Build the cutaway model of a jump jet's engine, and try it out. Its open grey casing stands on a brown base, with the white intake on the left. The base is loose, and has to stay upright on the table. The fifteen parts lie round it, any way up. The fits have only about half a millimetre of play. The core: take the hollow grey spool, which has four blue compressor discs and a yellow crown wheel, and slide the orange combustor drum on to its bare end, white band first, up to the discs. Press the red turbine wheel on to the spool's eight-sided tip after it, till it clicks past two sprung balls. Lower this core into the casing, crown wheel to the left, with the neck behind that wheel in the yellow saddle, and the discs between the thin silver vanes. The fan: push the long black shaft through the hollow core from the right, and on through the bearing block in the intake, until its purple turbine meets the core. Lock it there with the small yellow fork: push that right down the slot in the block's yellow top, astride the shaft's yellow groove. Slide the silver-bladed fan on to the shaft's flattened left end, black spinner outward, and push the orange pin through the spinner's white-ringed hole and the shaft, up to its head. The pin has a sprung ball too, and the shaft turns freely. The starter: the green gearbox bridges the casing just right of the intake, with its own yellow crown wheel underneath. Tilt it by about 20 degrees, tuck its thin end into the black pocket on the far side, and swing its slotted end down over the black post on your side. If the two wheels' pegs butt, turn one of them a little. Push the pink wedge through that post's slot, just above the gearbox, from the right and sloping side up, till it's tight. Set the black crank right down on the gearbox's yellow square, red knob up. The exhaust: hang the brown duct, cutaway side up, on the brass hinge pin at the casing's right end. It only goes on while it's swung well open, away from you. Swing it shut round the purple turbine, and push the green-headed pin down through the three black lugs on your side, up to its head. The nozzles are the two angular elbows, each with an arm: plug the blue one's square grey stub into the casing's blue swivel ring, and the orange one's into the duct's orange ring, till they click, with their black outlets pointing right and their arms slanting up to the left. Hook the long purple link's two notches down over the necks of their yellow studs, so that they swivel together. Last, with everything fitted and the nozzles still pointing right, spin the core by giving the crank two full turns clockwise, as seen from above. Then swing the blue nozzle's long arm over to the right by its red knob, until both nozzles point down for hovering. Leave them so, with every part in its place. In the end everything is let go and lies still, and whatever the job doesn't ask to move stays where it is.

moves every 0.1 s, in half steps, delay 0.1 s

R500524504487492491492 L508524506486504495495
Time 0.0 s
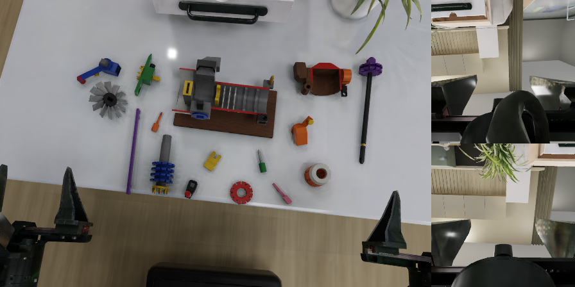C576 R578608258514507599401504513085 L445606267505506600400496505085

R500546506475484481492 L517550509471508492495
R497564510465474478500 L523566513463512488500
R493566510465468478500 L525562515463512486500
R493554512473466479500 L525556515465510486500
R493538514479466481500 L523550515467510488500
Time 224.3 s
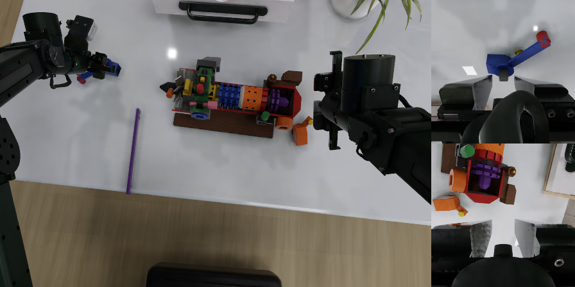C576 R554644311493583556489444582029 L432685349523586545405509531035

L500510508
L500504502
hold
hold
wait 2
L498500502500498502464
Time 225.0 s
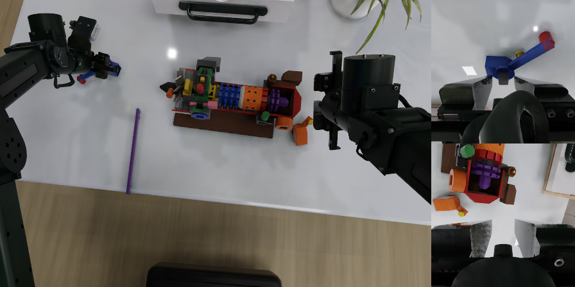C576 R554644311493583556489444582029 L432686350523586545405509530035

L498498502502500502464
L498498502502500502479
L500498502500500500485
L500500502500500500485
L500500502500500500485
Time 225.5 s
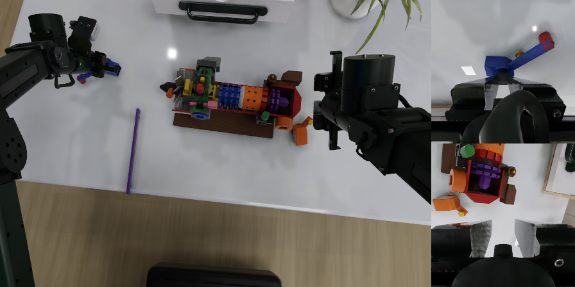C576 R554644311493583556489444582029 L432686350522586546405509530016

L500486500
L500470500
L500456500
L500446504
L500458502
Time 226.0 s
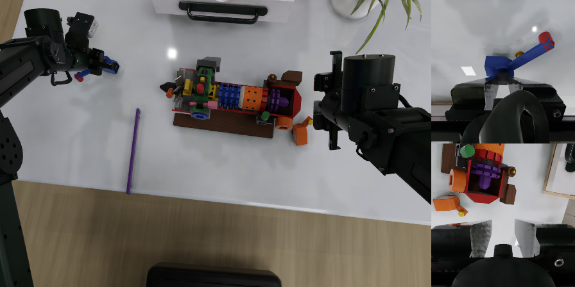C576 R554644311493583556489444582029 L432680350522586546405508530016

L500470500
L500484498
L500490498
L500492500
L500494502
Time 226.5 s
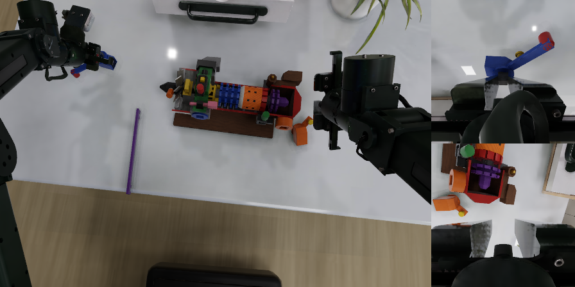C576 R554644311493583556489444582029 L432677350522586545405509530016

L500494502
L500492502
L500492502
L500494502
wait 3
R494502496504482494515 L519476485496502498490
R488504493505466486515 L539454472490504499490
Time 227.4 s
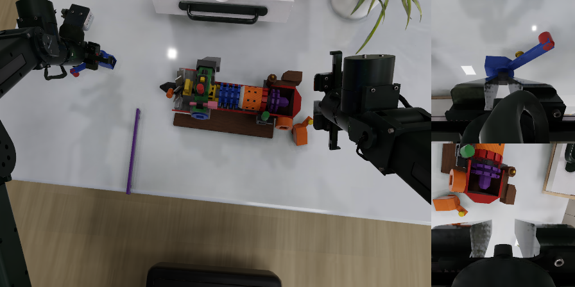C576 R554645311493583556486444582035 L432676349522587544405509530016

R481504491511446477508 L568434456484508497490
R477502489515436473500 L585430441478508497490
R473502489516432469500 L594440427472508496490
R475500491518430469500 L592446423470508496490
R473502491520430469500 L592456419470508496490
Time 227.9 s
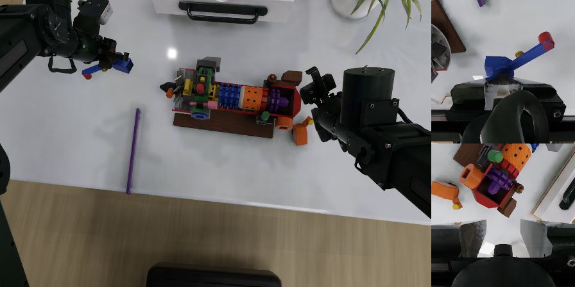C576 R550646307484580558440446559043 L452658337528592529408517536016

R473502491522432469500 L596460417470508498490
R475500491526432467500 L600466418468510496490
R473498491528432468500 L598472419468510496490
R473498491528432468500 L596480417468508496490
R473498491530434468500 L600482416468508496490
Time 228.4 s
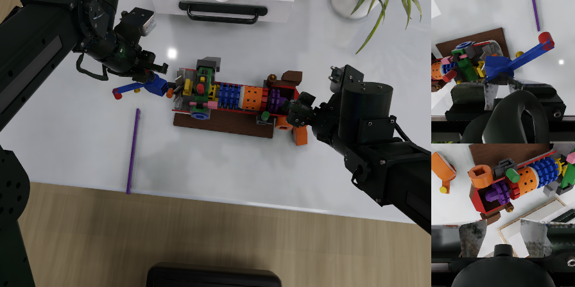C576 R545648304473575560409460510043 L476650319532595505412528538016

R473498491532434468500 L604492416468508496490
R471498492534434468500 L605500414468510496490
R471498492536436468500 L596516417468508496490
R471500490536436468500 L588526423470508498490
R471500488536438468500 L563528442476504499490
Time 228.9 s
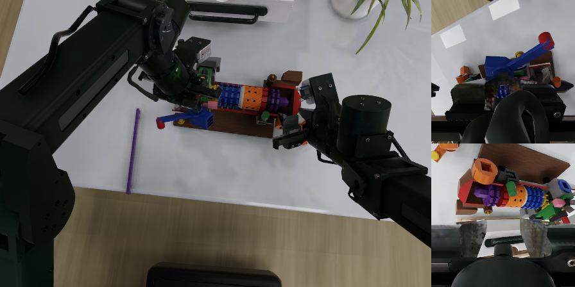C576 R541649301463569562410489458043 L500650301535592481417540539016

R471500488538438468500 L544528458482502499490
R471500488540438468500 L517518479490500501490
R471500488540438468500 L504510492
R469500488542440470500 L498504496
R469500486544442470500 L498504494
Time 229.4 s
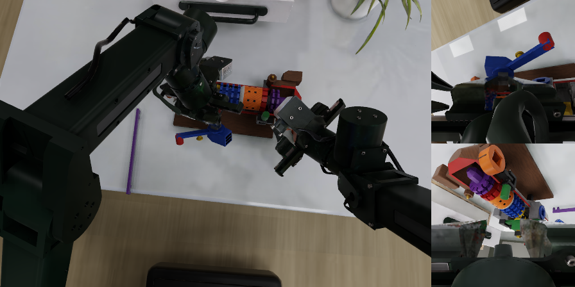C576 R537651298453563562441529425043 L506652297536590475418543537016

R469500486544442470500 L498504494
R469498486547442471500 L498504494
R469498486547442471500 L498504496
R471500484549444471500 L500504496
R471500484551446471500
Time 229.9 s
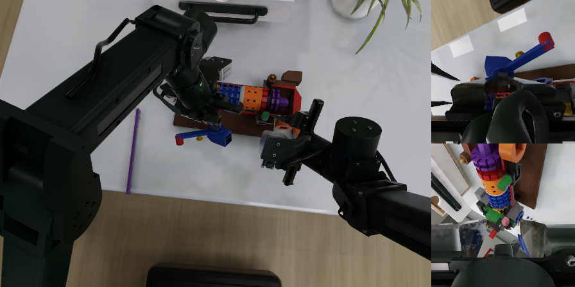C576 R532652296443555560486566426043 L506653296535590474418543537016

R471500482551446471500
R469498482551448471500
R471500480551448473500
R471502480553448473500
R471500480555450473500
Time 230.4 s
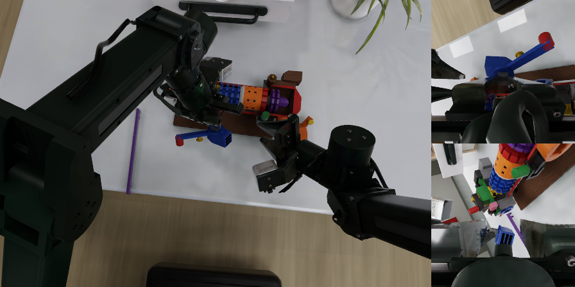C576 R528652294433548557529587461043 L506653296535590474417543537016

R473500479557452475500
R471500480557452475500
R473502479557454475500
R473500477557454475500
R473502477559456477500
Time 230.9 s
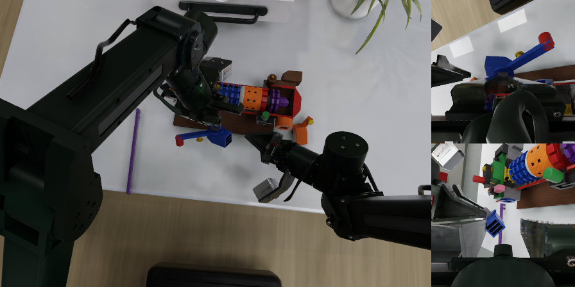C576 R522653291425540552555582515043 L506653296535590474417543537016

R471502478559456477500
R471504480557460479500
R469504482555462481500
R466506494539472488500
R460506504524482493500
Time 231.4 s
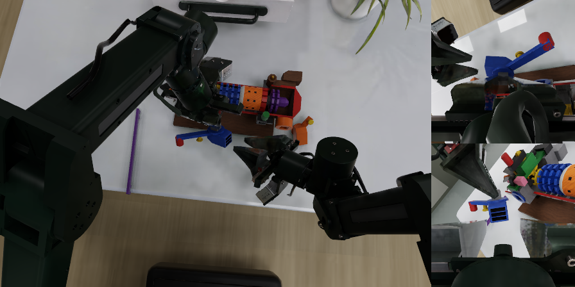C576 R516654289418534546557555561043 L506653296535590474417543537016

R472504504510490499500
R490502499
R500502496
R500500496
R498500496
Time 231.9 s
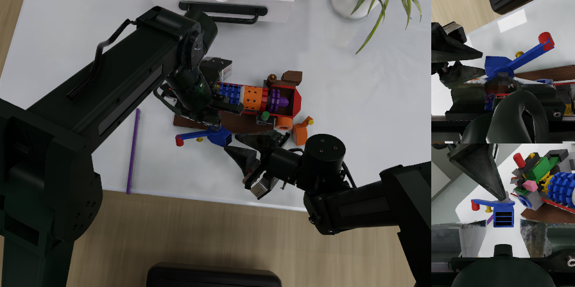C576 R513654290417532545555551566043 L506653296535590474417543537016

R498502494
R498502494
hold
hold
hold
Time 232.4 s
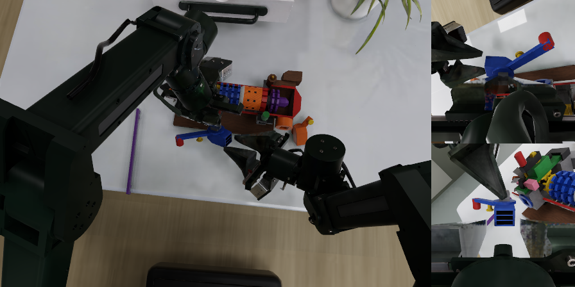C576 R512654289416532544554552566043 L506653296535590474417543537016

hold
R490506507
R479510515502500500500
R469512520
R465512522
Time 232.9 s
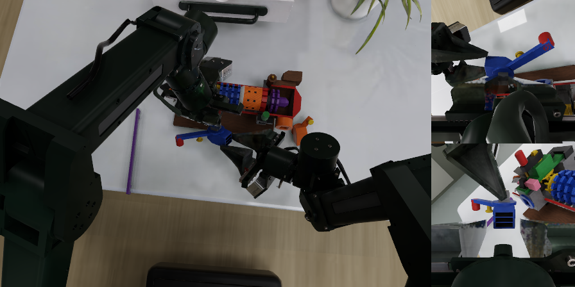C576 R509656291415531543553552567043 L506653296535590474417543537016

R473510519
R481508515
R490506509
R496504504
hold
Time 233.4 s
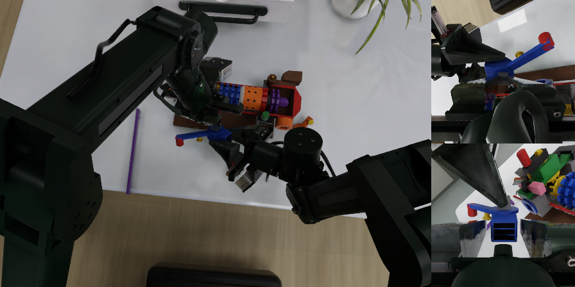C576 R505658293416531543554552566043 L506653296535590474417543537016

hold
R500500502500502498460
R500502502500502498460
R500500502500502500472
R500500502500500500473
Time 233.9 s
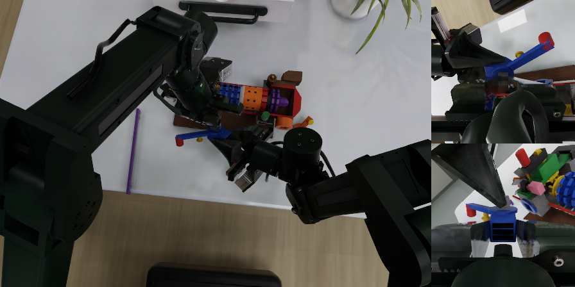C576 R505658294416532544554552566028 L506653296535590474417543536016

R500500502500500500473
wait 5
L500500500500500500515
L500500500500500500515
L500500500500500500511
hold
hold
hold
hold
L490478507
L483458513
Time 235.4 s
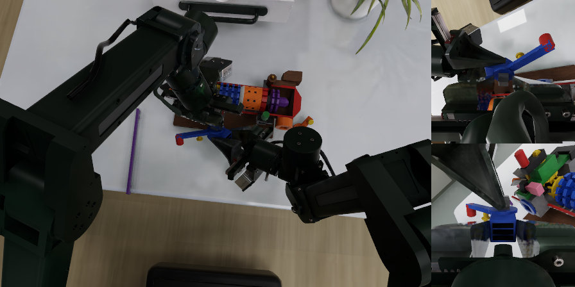C576 R505658294416532544554552566028 L506652296535590474417543536029

L481452515
L483456513
L490476505
L496490500
hold
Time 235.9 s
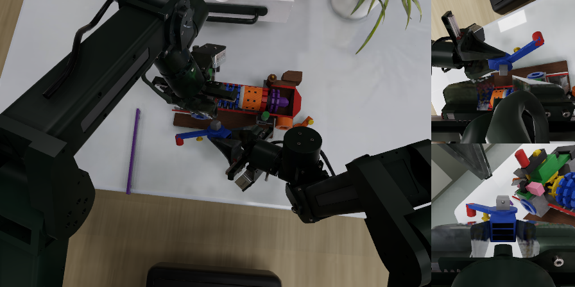C576 R505658294416532544554552566028 L503645299535590474417543536029

hold
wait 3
R492508498487500511490
R486516497473498521490
R478522497458496532490 L488486507
R474522499450494539490 L479472513504498500500
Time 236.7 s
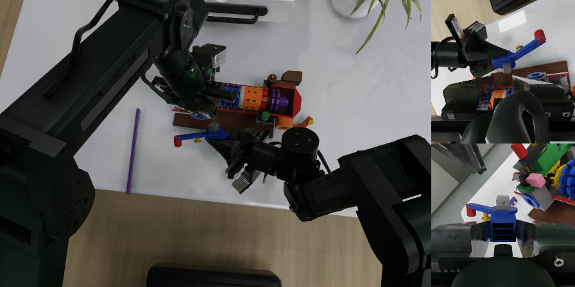C576 R503661293412528539547566558028 L502644299535590474418543537029

R472522500444494543490 L457480520514492503500
R472522498442494543490 L443494525525488509500
R472522498442496543490 L432504536535482510500
R472522498442496543490 L426508542541480512500
R474520499446494541490 L417508549547478511500
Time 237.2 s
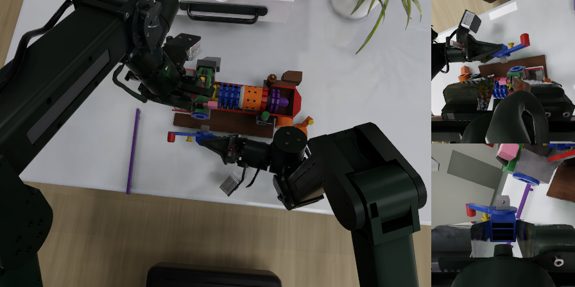C576 R497669293404510527517596524028 L488641303532595494412532535029

R476516503448494539490 L413508553551476513500
R487508521465496526490 L405508557555474513500
R496500534481498513490 L397506562557472515500
R500496528492500504490 L399502562557472515500
R501502512494502500490 L403498559555474513500
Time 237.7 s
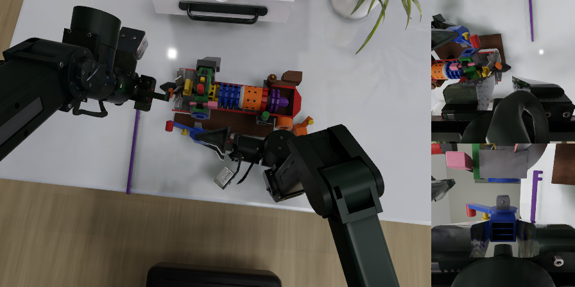C576 R494671298403498523498600504028 L465644312517592535404508525029

R498506500494500500490 L429494550545480510500
R498506500 L446492541534486508500
R498504500 L475492527522492505500
L491492517512496501500
L499494510506498500500
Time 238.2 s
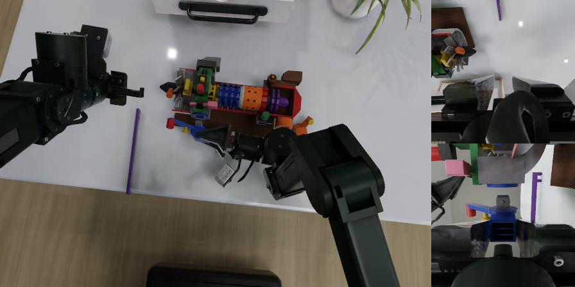C576 R494671298403498522498600502028 L454645318508583555401499516029

L498494506
L498496506
L498496506
L498496504
hold
